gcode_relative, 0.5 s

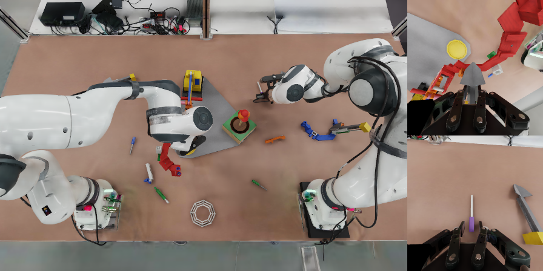R 536 -312 20, 49 10 -87, 19 -98 0, 38. L 247 171 209, 22 41 -89, -62 76 19, 26. Camera -83 20 1058, 34 0 -94, 0 -100 0

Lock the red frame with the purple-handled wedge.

T1 G91 G1 X0.0 Y0.0 Z0.0 A0.0 B0.0 C0.0 S38.2
T2 G91 G1 X15.1 Y-0.9 Z-9.9 A0.0 B-0.1 C-0.2 S0.3
